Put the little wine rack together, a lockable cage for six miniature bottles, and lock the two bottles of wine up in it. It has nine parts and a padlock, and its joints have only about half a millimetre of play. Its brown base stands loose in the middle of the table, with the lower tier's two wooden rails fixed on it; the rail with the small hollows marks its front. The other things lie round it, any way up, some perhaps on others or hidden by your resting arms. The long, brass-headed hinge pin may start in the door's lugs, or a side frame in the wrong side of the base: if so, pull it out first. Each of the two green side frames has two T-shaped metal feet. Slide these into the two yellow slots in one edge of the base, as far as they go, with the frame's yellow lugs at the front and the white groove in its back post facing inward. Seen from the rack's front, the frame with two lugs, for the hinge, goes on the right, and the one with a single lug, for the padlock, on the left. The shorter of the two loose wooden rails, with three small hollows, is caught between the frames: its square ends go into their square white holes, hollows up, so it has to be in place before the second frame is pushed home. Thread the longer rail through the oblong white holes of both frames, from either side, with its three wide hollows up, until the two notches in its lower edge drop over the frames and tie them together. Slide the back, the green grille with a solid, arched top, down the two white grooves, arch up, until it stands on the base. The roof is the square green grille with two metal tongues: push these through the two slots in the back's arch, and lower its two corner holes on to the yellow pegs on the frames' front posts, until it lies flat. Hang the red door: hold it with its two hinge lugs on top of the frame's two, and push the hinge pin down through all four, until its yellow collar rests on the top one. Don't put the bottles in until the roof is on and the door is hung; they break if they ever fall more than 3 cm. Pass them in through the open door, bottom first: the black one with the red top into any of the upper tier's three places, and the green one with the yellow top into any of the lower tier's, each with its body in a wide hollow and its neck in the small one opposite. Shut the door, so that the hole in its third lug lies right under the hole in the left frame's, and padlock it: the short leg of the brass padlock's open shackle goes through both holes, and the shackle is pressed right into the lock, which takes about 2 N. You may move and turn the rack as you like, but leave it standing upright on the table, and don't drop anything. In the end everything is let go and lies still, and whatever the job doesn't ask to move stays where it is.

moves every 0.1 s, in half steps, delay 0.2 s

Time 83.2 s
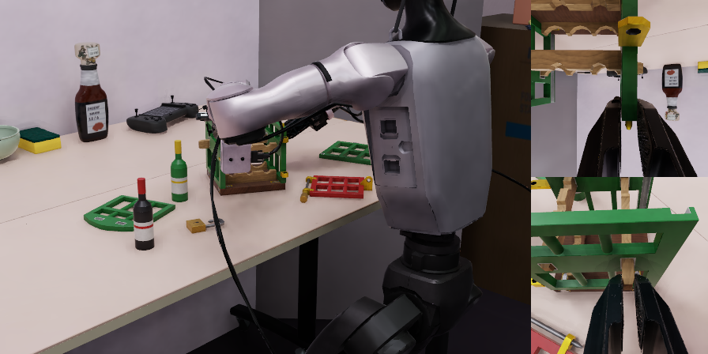C519 R506597595419553477473499596008e582577587 L479587568474550583404498471010e491555484

L513548479482502493491
L512548478482502493491
L512548478482502493491
L513548479482502493491
L512548478482502493491
L512548478482502493491
R499500499500500500514 L509536483486502494491
R499500499500500500510 L507528487490500496491
R499498501501502501506 L506522492493500496491
R498494510 L504518493494500497491
R498494510 L503514494496500499491
R498494507 L501510496499500499491
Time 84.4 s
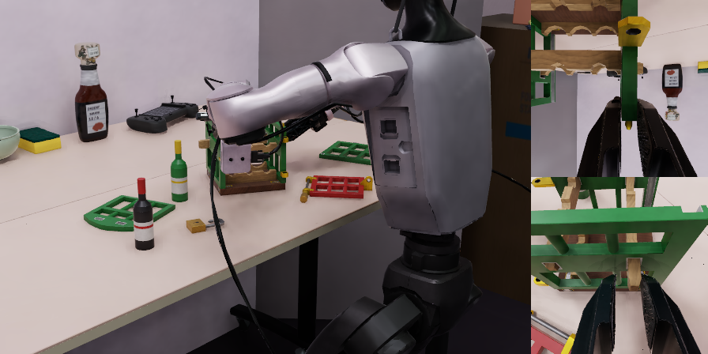C519 R506598594419554476472500596018e582577587 L479587568474550583404498471010e491555484

R500496506 L501506499
R500496503 L499500501501500501491
hold
hold
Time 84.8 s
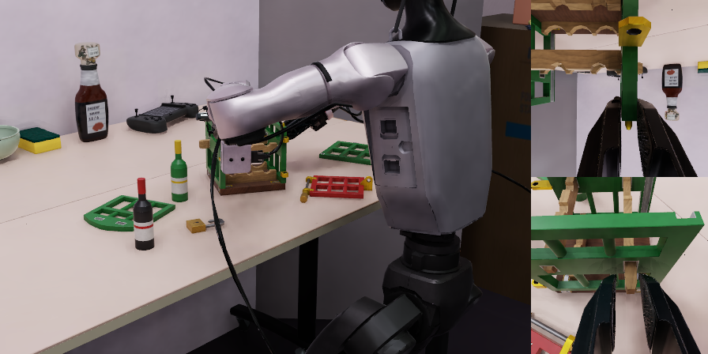C519 R506597594418553477472499596018e582577587 L479587568474549583404498471010e491555484

Le499492501
Le499492501
L499504499
L499504499500498497514
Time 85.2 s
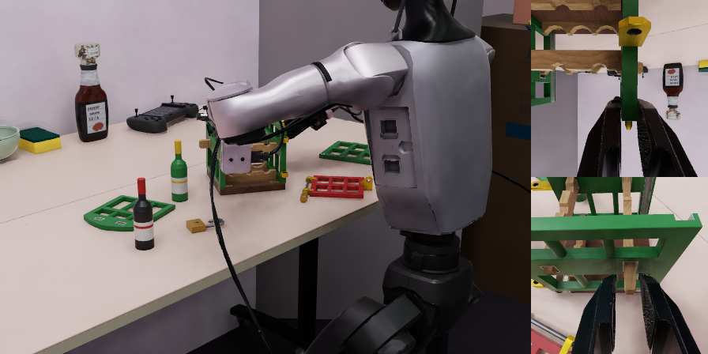C519 R506597594418553478473498596018e582577587 L479587568474549583404497472010e491555484

L499502499499498499510
L499502499499498499507
L497496500
L499494501
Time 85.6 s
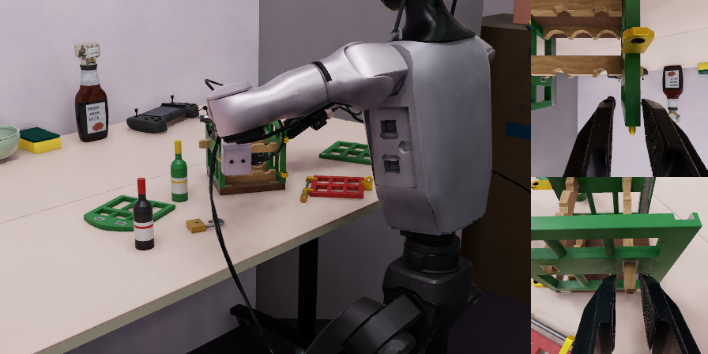C519 R506597594418553478473498596018e582577587 L479588568474550582404498471020e491555484

L499494501
L499496501
hold
hold
